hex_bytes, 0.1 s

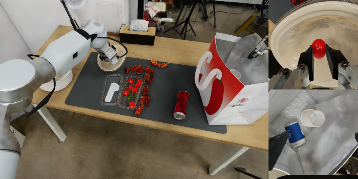R 439 416 487, 3 94 33, 67 -26 69, 98. L -127 677 708, 11 88 45, -74 38 -56, 19. Camera 753, 0 80 59, 100 0 0

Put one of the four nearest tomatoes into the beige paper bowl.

8008008008008008000027E57EE8A88347D5798D5B
